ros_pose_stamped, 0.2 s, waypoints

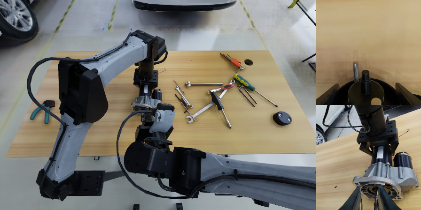R 215 34 158, 92 25 -31, 12 -92 -37, 19. L 406 59 34, 1 8 -100, -4 -100 -8, 59. Camera 55 5 547, 44 -1 -90, 0 -100 1
right_pose: {position: {x: 0.2153, y: 0.0340, z: 0.1579}, orientation: {x: -0.807, y: 0.056, z: -0.555, w: 0.193}}
right_gripper: {position: 0.0190}
left_pose: {position: {x: 0.4058, y: 0.0588, z: 0.0338}, orientation: {x: -0.999, y: 0.022, z: -0.003, w: 0.041}}
left_gripper: {position: 0.0592}

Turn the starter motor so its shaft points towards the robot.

right_pose: {position: {x: 0.2173, y: 0.0607, z: 0.1079}, orientation: {x: -0.788, y: 0.034, z: -0.595, w: 0.157}}
right_gripper: {position: 0.0182}
left_pose: {position: {x: 0.4138, y: 0.0696, z: 0.0345}, orientation: {x: -0.996, y: -0.094, z: -0.006, w: 0.005}}
left_gripper: {position: 0.0182}
